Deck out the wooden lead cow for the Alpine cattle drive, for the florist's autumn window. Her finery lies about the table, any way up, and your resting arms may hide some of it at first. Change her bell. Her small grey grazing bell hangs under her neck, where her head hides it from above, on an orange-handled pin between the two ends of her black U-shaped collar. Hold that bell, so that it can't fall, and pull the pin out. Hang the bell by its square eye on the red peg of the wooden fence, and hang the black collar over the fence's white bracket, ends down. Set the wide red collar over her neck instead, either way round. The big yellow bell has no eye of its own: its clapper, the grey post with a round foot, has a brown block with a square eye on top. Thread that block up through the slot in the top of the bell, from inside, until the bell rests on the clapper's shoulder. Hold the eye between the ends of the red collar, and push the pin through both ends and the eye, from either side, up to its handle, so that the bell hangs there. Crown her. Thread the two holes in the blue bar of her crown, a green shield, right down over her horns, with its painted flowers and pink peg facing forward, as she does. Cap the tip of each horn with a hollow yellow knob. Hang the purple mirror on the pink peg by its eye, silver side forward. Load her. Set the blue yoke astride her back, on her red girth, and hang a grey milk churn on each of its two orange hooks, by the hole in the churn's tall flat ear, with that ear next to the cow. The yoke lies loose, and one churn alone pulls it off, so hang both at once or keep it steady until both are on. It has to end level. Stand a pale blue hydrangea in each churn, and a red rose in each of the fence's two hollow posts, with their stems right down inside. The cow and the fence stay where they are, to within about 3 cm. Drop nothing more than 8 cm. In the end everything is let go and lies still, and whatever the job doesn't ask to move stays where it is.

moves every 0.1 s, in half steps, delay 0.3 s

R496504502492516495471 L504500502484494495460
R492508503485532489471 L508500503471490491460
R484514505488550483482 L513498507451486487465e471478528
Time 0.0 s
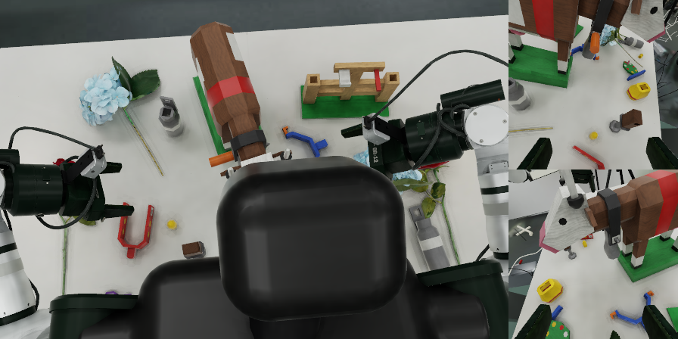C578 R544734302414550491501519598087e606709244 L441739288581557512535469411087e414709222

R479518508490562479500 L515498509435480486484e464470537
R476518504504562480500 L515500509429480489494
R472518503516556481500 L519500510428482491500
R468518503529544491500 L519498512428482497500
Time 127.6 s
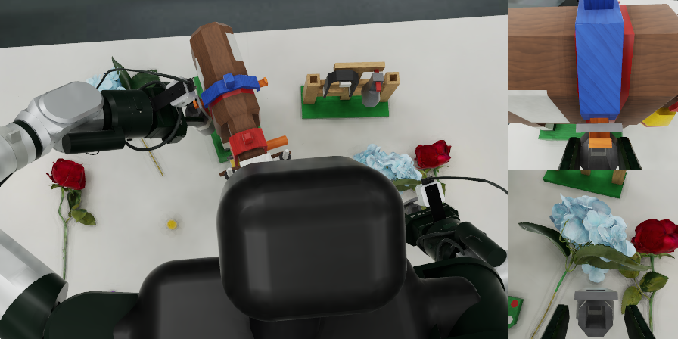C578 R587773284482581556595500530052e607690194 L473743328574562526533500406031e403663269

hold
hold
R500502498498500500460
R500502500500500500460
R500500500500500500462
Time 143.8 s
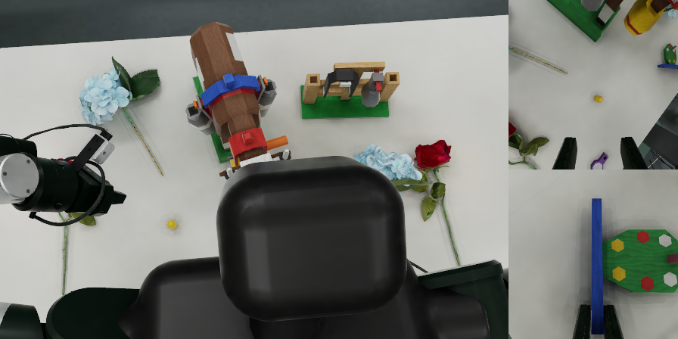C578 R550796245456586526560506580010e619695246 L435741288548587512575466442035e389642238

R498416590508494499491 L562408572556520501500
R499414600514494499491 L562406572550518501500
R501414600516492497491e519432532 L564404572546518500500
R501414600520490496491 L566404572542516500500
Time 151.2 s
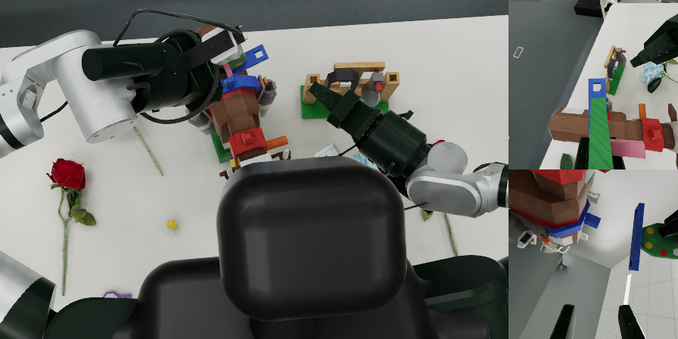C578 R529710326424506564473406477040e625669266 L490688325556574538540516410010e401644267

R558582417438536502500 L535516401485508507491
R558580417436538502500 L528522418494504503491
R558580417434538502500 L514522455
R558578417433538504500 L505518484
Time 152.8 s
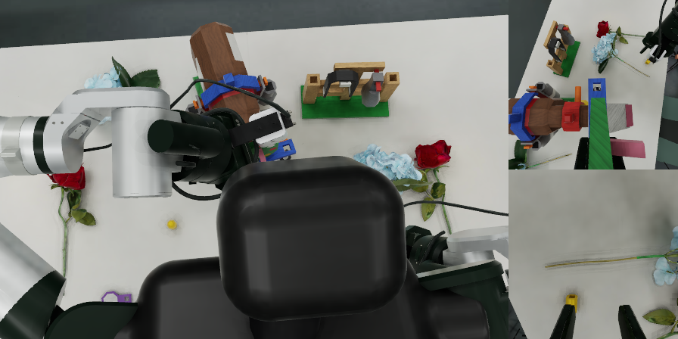C578 R578777260475596515530493595040e631664251 L500693294549586516532500405010e407644274

R507514487
R502504496
R496500502
R496500502
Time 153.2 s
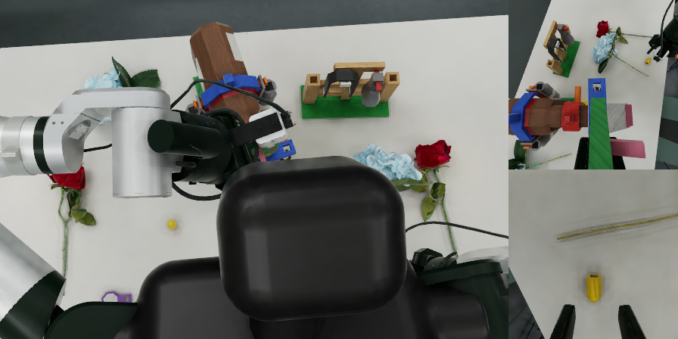C578 R586787249476597509533499594040e631669246 L500693294549586516532500405010e407644274

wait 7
L502502500
L502504500
L500506502
L500510502
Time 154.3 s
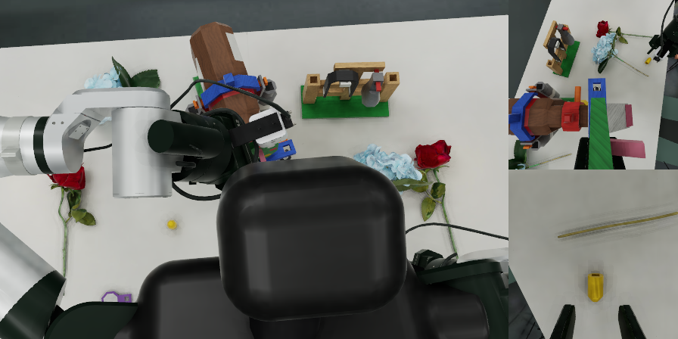C578 R586787249476596509533499594040e631669246 L501694294549586516532500405010e407644274

L500514502
L500514500
L500514500
L500514500
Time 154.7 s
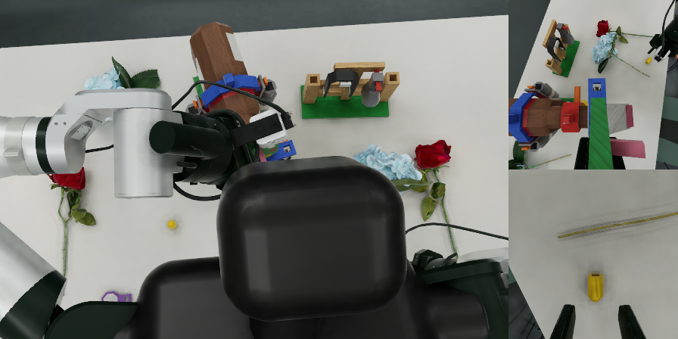C578 R586787249475596509533499594040e631669246 L501695294549586516532500405010e407645274

L500516500
L500518500
L500518500
L500518500
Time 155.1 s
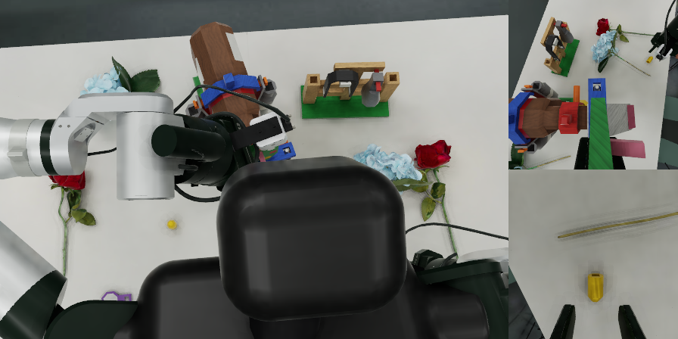C578 R586787249475596509533499594040e631669246 L501698294549586516532500405010e407646274

L500518500
L500518500
L500518500
L500518500
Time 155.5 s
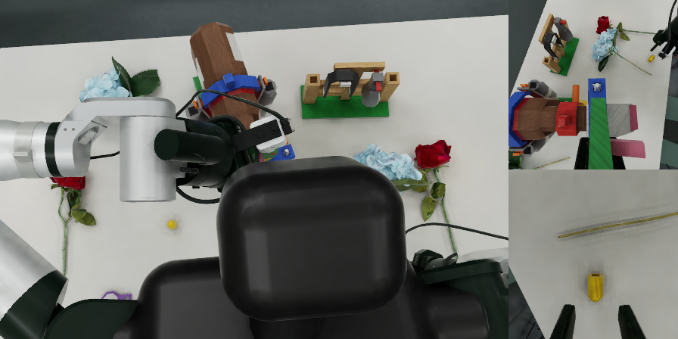C578 R586787249475596509533499594040e631669246 L501702294549586516532500405010e407648275

L500518500
L500512500
L500508500
L500504500
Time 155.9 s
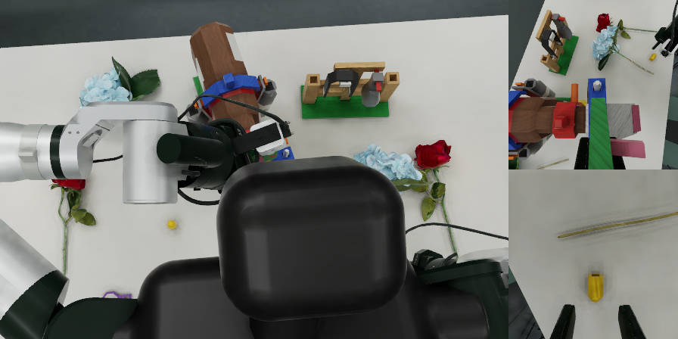C578 R586787249475596509533499594040e631669246 L501705294549586516532500405010e407650275

L500504500
L498504500
L498504500
L498504500
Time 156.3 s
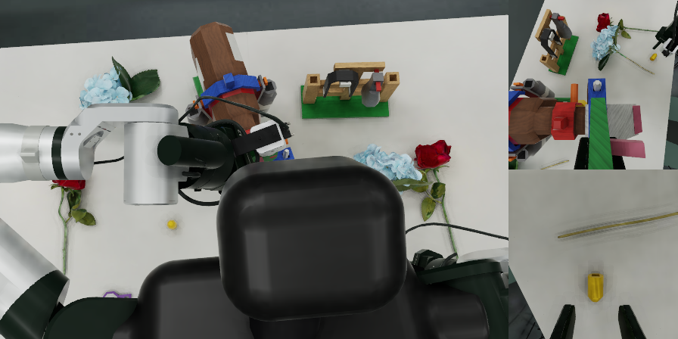C578 R586787249475596509533499594040e631671246 L501706294549586516532500405010e407651275

L498504500
L498504500
L498504500
R496512502 L498504500498500500514
R492522501500502500500 L498504500498500500514
R492536501 L498504502498500500511
R492544501
R494538503
R494530501
R498518500
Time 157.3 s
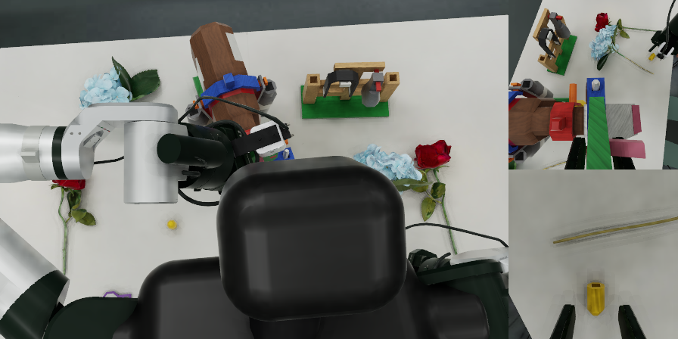C578 R584792250475596510534499594040e630675245 L501707294549586515531499405023e407651275

R500510498
R502504498
hold
hold
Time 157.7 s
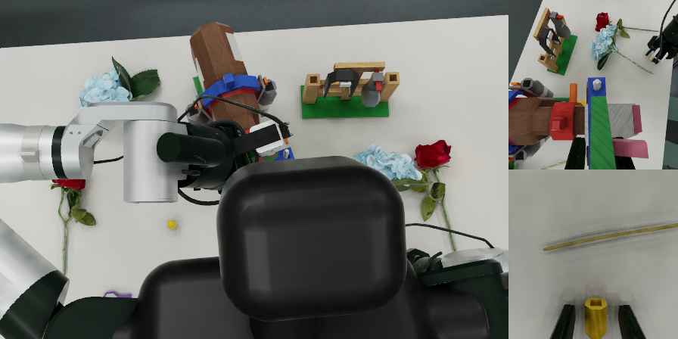C578 R583797251475596510534499594040e628680245 L501707294549586515531499405023e407651275

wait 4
R502502500500502500460
R502502500500502500460
R500500500500500500474
R500500500500500502481
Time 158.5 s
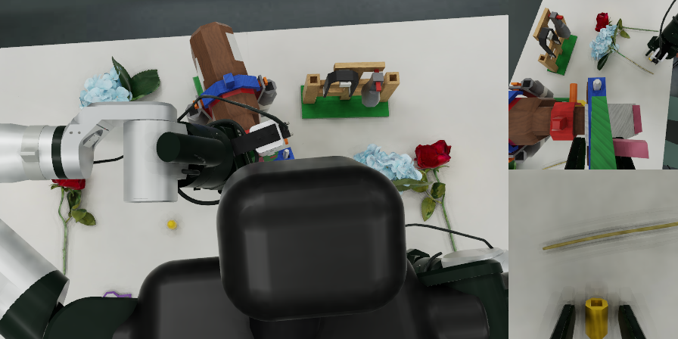C578 R583798250475596510534499594033e628680245 L501707294549586515531499405023e407651275

R500500500500500500481
R502500500500500500481
hold
hold
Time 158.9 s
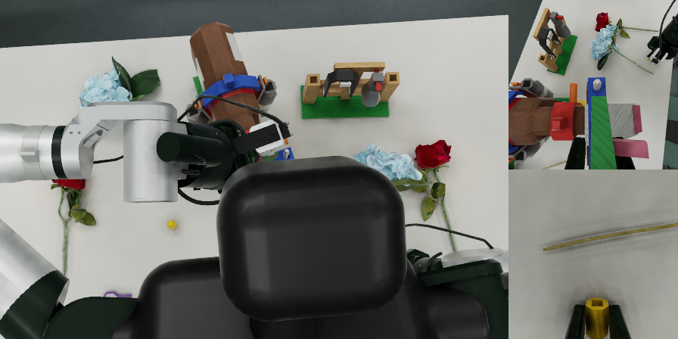C578 R583798250475596510535499594020e628680245 L501707294549586515531499405023e407651275

hold
hold
hold
R500492500 L496492498500500500538
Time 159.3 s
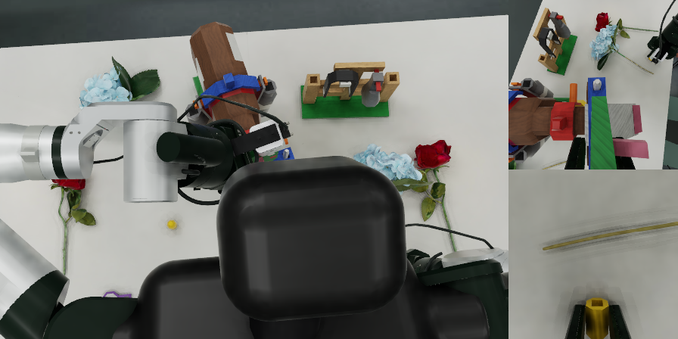C578 R583798250475596510535500594020e628680245 L501707294549586515531499405023e407651275

R500484500 L494486497500500500538
R496470504492506499490 L488472497502500500525
R491462507486514501490 L485462493504500500506
R482458516478522502490 L460482496
R478462516472526501490 L438506500
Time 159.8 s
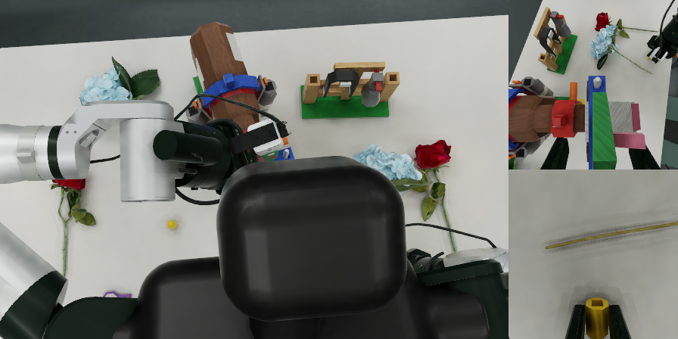C578 R583795250475596509535501594020e629678247 L499705294549586515532498405057e406650273

R476462522472526499490 L416540500500500504500
R478464518470528499490 L410560498
R480464518472526501490 L405574489495502506500
R480466520474524502490 L403578483495502508500
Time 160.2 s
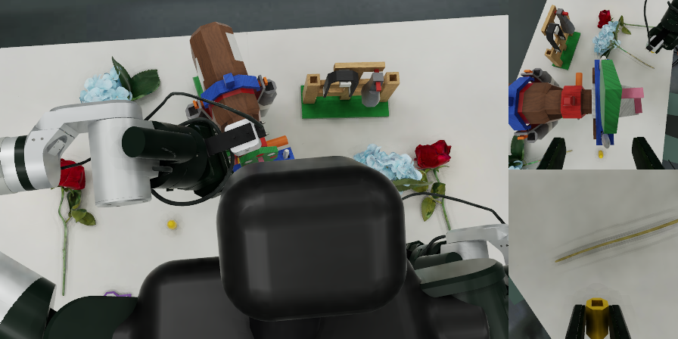C578 R579787253475597494553519583020e628671258 L488705294549586517531501405060e398646262

R480466518474524500490 L406580475495502508500
R480468518476524500490e497486512 L408582470495504510500
R478464520472526499490e500490502 L413582462495504510500
R476460522468532501490 L416582454497506510500
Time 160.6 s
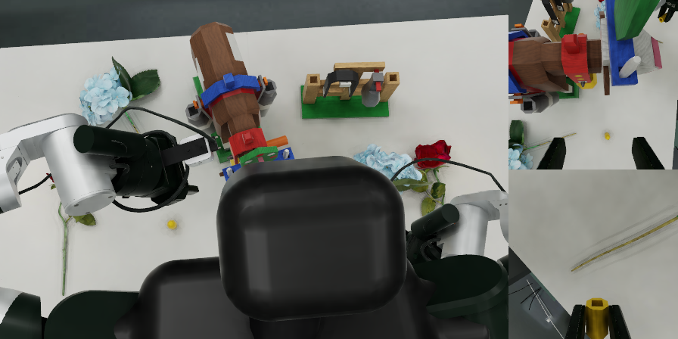C578 R575780255472594480566533568020e625666266 L471718292546587515528501404060e391644249

R467452531464536501490 L421582445497506512500
R465444533460542500490 L425582441495506512500
R454434540454546502490 L432580433495506510500
R450426540448550501490 L434582430495506512500
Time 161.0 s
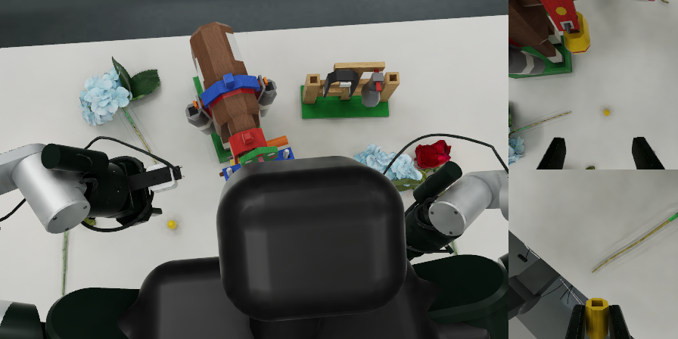C578 R571772259467588465578546543020e624664269 L454734284541591511523502403060e389643241

R443422547446552501490 L439582424495506512500
R441420547446552501490 L445580423497506508500
R437416548448552501490 L447580419495506508500
R435412548447552503490 L450580415495506508500
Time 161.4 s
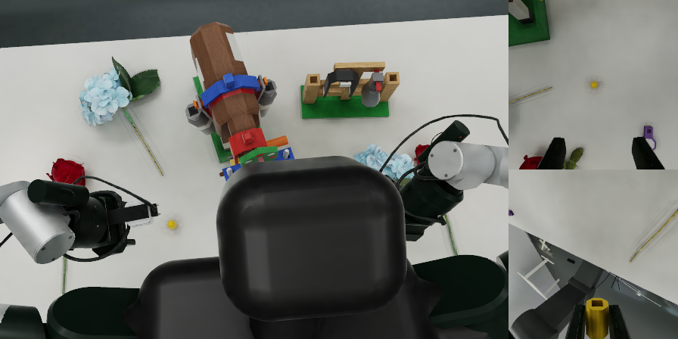C578 R562758266451572450584553494020e623663272 L439751271534594508518501402060e388645237

R433408550447548503490 L456578414497504506500e494548473
R431408552450546501490 L458578410495504506500e495552465
R427406552456542502490e502494498 L462578410
R427406548460540502490e505492494 L464578410
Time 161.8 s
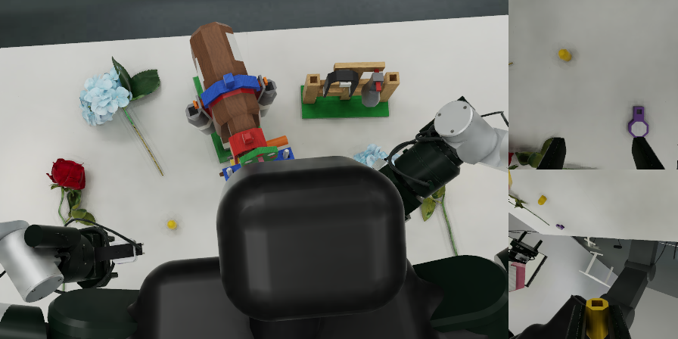C578 R549740275431550448572541443020e621663274 L428767256529596505514501401060e387651234

R427406548464536503490 L476556436498500502500
R428408546468530503490 L486534459
R428412544478522502490 L497514490
R432418540484516503490 L500504496
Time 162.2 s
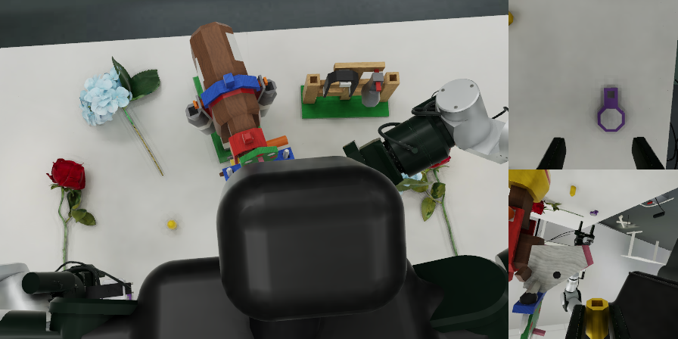C578 R534721286416534459548516414020e621661274 L420783238526596503512500401060e387661228

R447434531490510501490e493506509 L504500502
R458452520494504501490e493514507 L502500502
R468472515
R473486512500502502490
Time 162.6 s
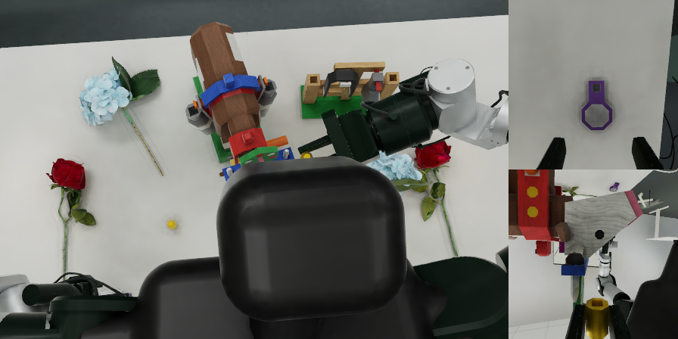C578 R520704295409528468534501406020e620658277 L419785235526597502513499401060e387664225

R483502507 L502500504
R492512499
R498510500e498522498
R500504500e500518496
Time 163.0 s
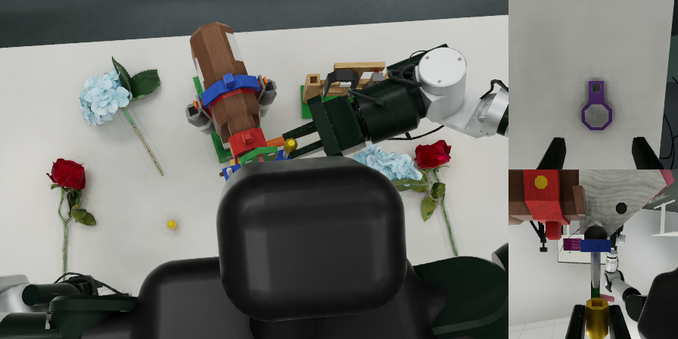C578 R515700298409527470531500405020e618660279 L419785235526597503513499401060e387664225

hold
hold
hold
hold
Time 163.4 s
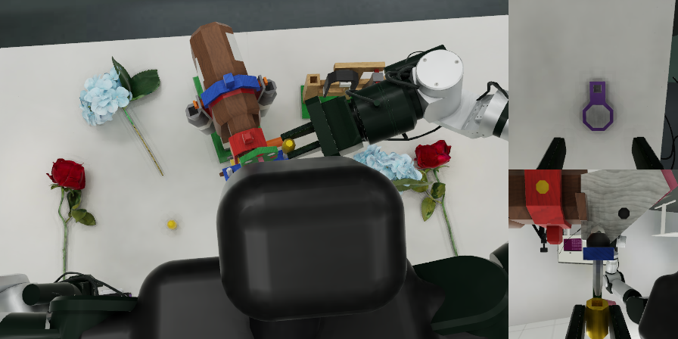C578 R514701299408527470531500405020e618662278 L419785235526597503512499401060e387664226

R498500498498498504490
R498500498497500506490
R498504502
R498506500
R500508500
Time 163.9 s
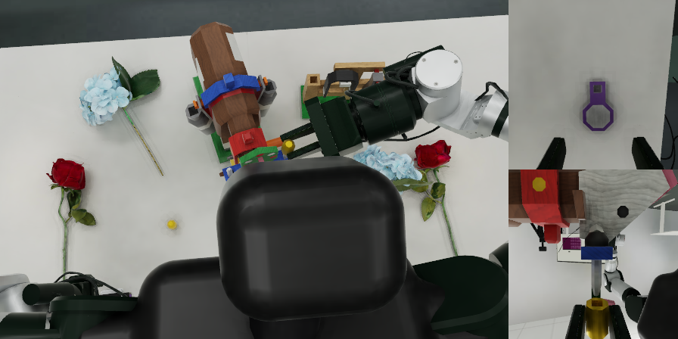C578 R514701298408525469532500405020e618663279 L419785235526597503512499401060e387664226

R500512500e499524494
R500514500e499528494
R500512500
R500512502
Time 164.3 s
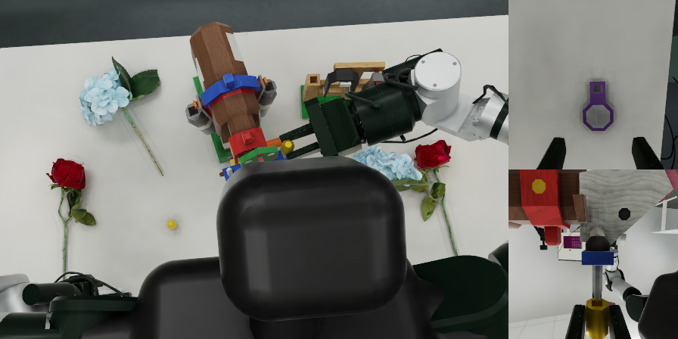C578 R514702298408524469531500405020e618665278 L419785235526597503512499401060e387664226

R500514500
R500516498
R500518498
R500514500
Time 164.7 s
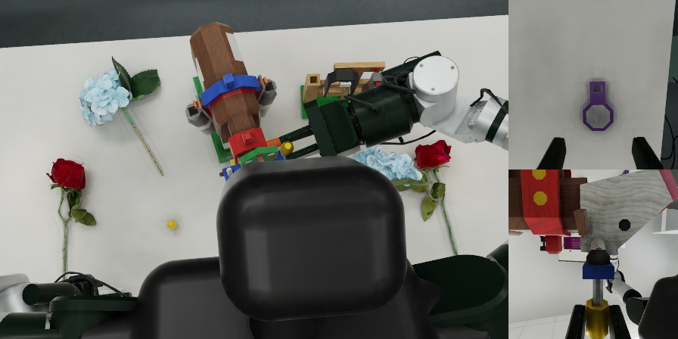C578 R514705298408524470531500405020e617668278 L419785235526597503512499401060e387664226

R500508500
hold
Re500512496
Re500510496
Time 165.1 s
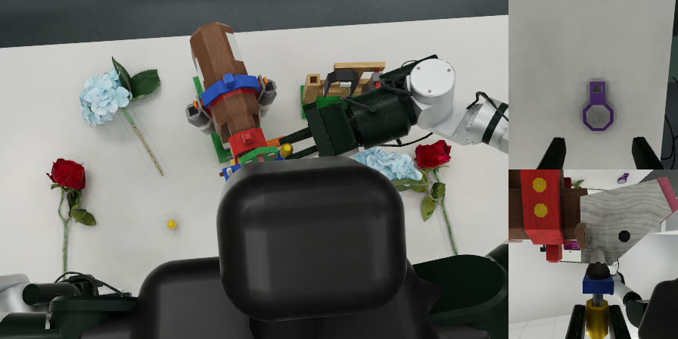C578 R514708298408524470531500405020e617670278 L419785235526597503512499401060e387664226

hold
hold
hold
hold
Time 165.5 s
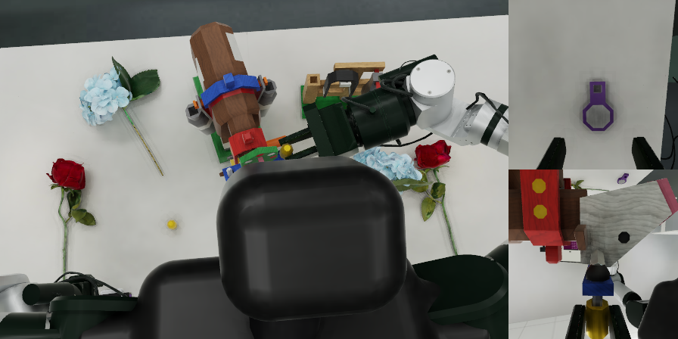C578 R514708298408524469531500405020e617671277 L419785235526597503512499401060e387664226

R500500500500498500514 L504512500
R500500500500498500514 L508524501
R500500500502500500512 L510536501
L510542501502502500500
L510538501
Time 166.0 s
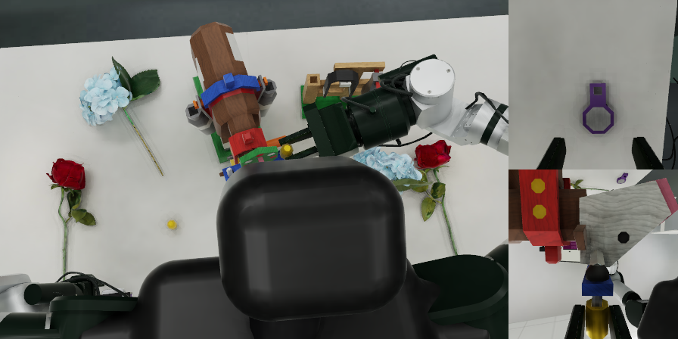C578 R514708298408524469532499405026e617671277 L420787235526596503513499401060e387666225

L506532501
L502520500
L502510500
hold
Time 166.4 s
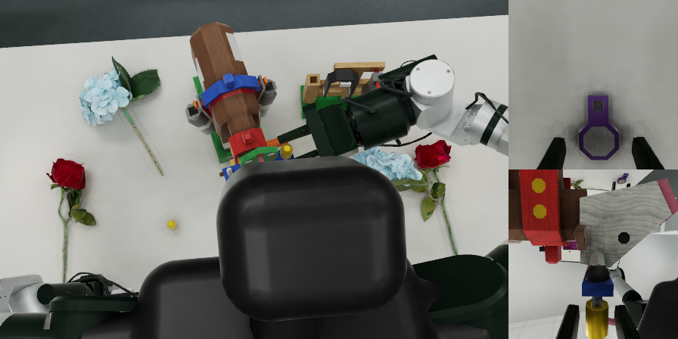C578 R514708298408524469532500405032e617671277 L422795235526596503512500401060e389673225

hold
L496500500
L496500500
hold
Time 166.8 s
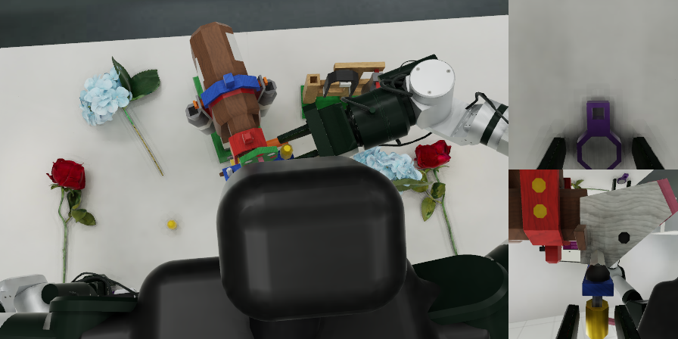C578 R514708298408524469532500405032e617671277 L423796235527596503512500401060e390675225

hold
L498500500500500500460
L498500500500500500460
L500500500500500500460
L500500500500500500462
L500500500500500500462
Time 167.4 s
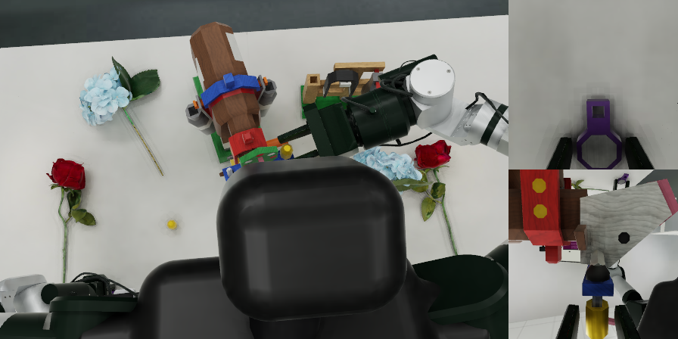C578 R514708298408524469532500405032e617671277 L422797235526596503512500401043e390675225

L500500500500500500462
hold
hold
hold
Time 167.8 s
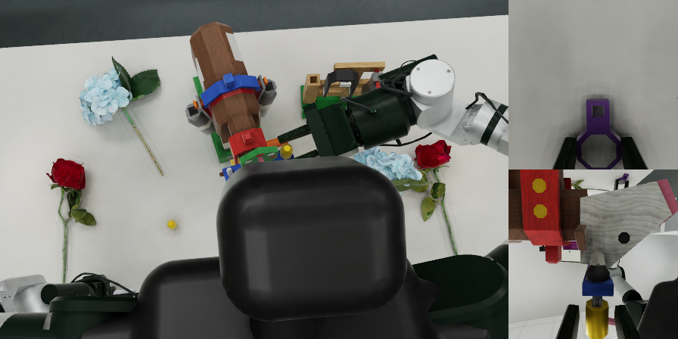C578 R514708298408524469532500405032e617671277 L422797235526596503512500401039e389675225

hold
R508498503500500500508 L500492500
R516496505500500500508 L500484500
R529494511498502500505 L512458517
R539490514 L523438534502500498490
R532482525522502500500 L538424566508500497490
R521472534546502500500 L547418581511502495490
R508462539562502500500 L556412588517504492490
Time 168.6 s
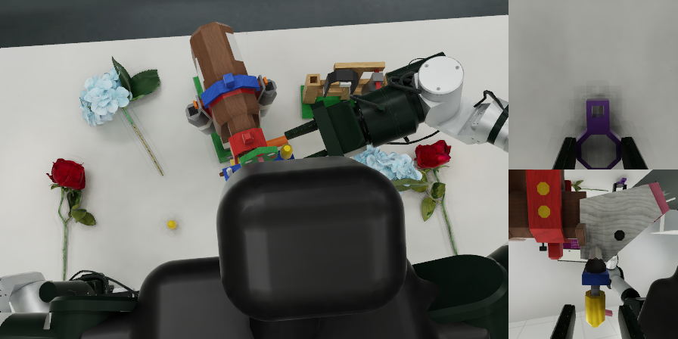C578 R518707299408524469532500405040e618669276 L423791237526597503512500401039e388670225

R500458542572504501500 L554412587521504492490
R498450544576504501500 L557414584525504490490
R498448546574502501500 L557414580529504489490
R497442554574502501500e509486489 L559414578531506487490
